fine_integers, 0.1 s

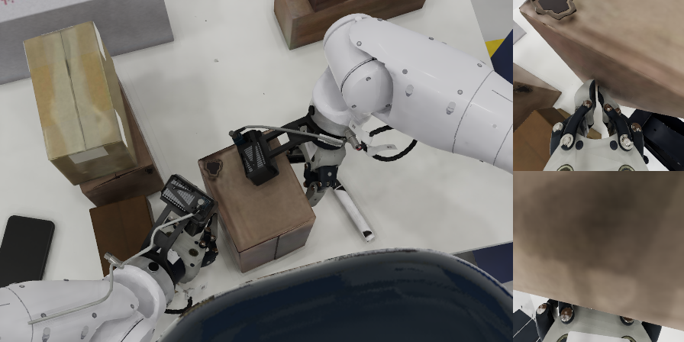R 414 -110 125, -28 33 -90, 96 2 -29, 70. L 399 32 122, 51 -63 -58, -78 -63 -1, 0. Camera 189 22 1045, 27 -8 -96, -27 -96 0
41390,-10967,12545,-19332,-18729,-411,6978,39876,3171,12243,22494,-10764,11599,0

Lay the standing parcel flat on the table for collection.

41131,-10489,12647,-19167,-18726,-469,6960,39761,2884,12247,22442,-10770,11568,0
